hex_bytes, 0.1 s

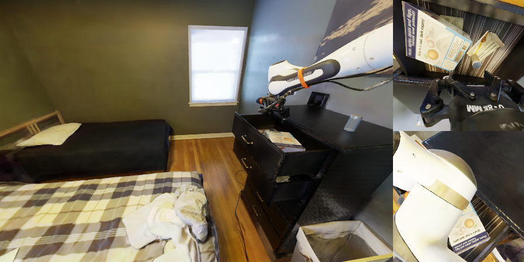R 516 322 782, 29 95 7, -28 1 96, 88. Camera 333, 0 46 89, 100 0 0

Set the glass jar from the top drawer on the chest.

7FA8698558057EE83422A
